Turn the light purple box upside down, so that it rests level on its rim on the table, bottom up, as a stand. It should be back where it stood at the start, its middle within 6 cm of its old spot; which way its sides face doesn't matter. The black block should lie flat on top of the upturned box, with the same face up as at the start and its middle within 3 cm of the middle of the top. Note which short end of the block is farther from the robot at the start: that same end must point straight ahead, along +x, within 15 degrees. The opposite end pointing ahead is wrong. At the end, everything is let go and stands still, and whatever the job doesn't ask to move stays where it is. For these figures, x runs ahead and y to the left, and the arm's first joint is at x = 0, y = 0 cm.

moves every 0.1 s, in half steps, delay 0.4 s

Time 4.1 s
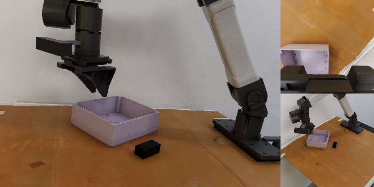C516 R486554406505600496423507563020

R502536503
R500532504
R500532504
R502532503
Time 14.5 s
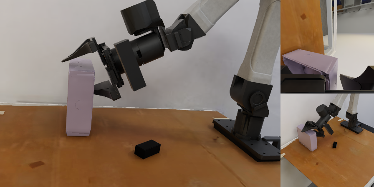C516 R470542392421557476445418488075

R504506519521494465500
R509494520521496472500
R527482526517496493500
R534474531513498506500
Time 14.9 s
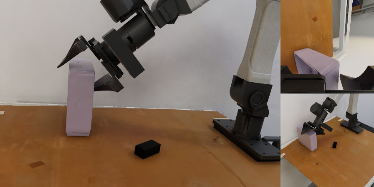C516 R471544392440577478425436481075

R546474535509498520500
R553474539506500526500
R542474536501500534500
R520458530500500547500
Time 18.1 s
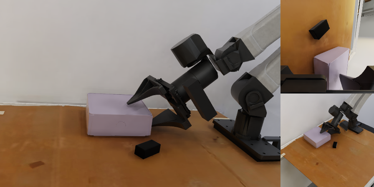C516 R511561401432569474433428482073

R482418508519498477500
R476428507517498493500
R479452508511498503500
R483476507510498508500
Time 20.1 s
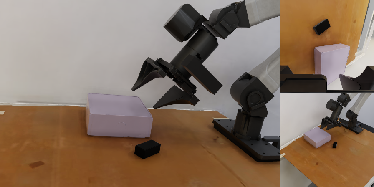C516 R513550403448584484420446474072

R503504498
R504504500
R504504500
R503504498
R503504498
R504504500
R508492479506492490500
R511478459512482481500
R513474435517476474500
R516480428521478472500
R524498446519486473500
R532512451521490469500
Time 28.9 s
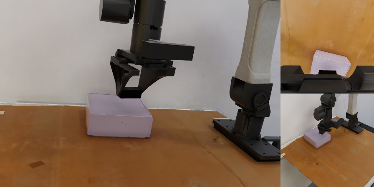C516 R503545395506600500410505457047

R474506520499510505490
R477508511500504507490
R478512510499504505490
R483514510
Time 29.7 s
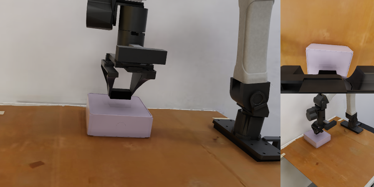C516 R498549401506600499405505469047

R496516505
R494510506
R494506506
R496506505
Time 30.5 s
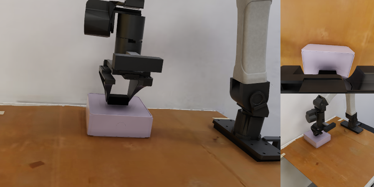C516 R498553402505600499405504470047

hold
hold
hold
hold
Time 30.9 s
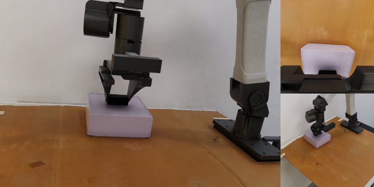C516 R498553402505600499404505471047

R500500500500498500522
R500500500500500500522
R500500500500500500522
R502500499500500500505
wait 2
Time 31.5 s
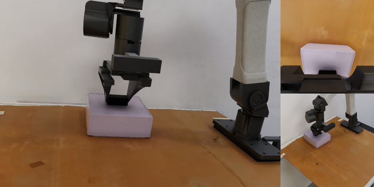C516 R498553402505600499405505470063

hold
hold
R500464500
R500432500
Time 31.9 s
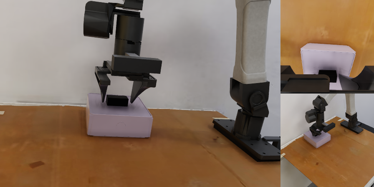C516 R498554402505600499405505470068

R497390499
R495362499
R504390500
R520432502
R532470502501500495500
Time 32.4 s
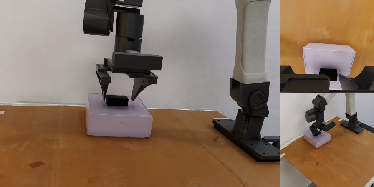C516 R497548402506600499405506470068

R524484502
R514484501
R512484500
R509484499
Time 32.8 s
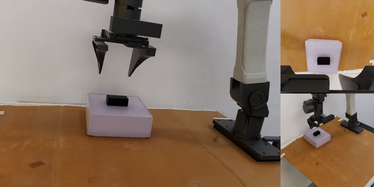C516 R496537402505600499405504470068

R504488500
R502494499
hold
hold
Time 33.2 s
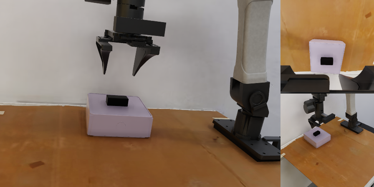C516 R497536402505600499405505470068

hold
hold
hold
hold
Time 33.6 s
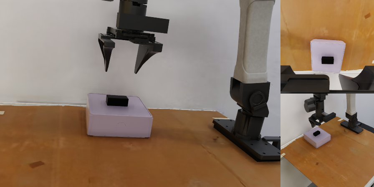C516 R498535402505600499405504470068

hold
hold
hold
hold
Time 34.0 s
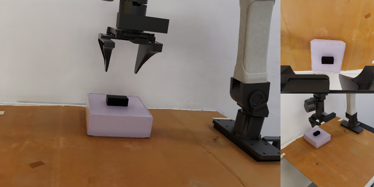C516 R498535402505600499405504470068

hold
hold
hold
hold
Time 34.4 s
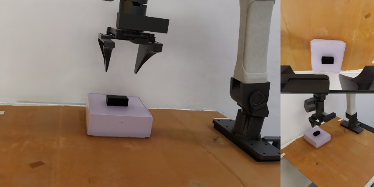C516 R498535402505600499405504470068

done
